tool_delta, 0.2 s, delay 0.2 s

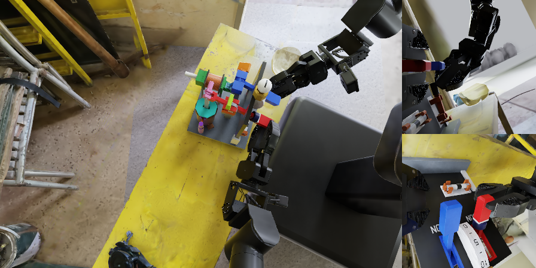R 203 799 284, -84 35 -42, -50 -80 33, 0. L 183 762 176, 32 0 95, -41 90 14, 18. Camera 913, 0 98 20, 100 0 0

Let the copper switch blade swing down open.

R495511507499500498500 L500500500500500500482
